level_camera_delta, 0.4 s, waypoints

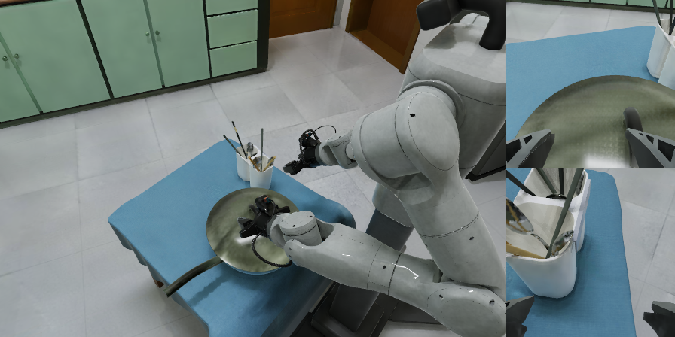R 142 849 843, -51 70 50, 70 0 72, 79. L -8 784 573, -46 58 68, 83 1 55, 49. Camera 1002, 0 72 69, 100 0 0

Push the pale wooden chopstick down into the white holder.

R472522470496507497500 L534503507500500500498
